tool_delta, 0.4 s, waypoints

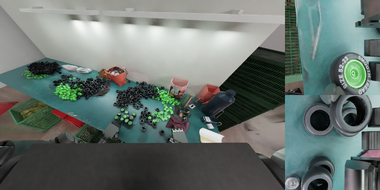R 299 829 195, 0 100 -1, -55 -1 -83, 38, tips -59 -65 137, -69 -116 136, -40 -122 128, -6 -90 64. L -256 858 271, 0 100 0, -1 0 100, 36, tips -57 86 125, -64 134 124, -37 148 126, -11 105 32. Base. Camera 897, 0 75 66, 100 0 0

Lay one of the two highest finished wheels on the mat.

R472525515501499492496t500500500i500499500m500500500r500500500 L500499500500500500499t500500500i500499499m500500500r500500500
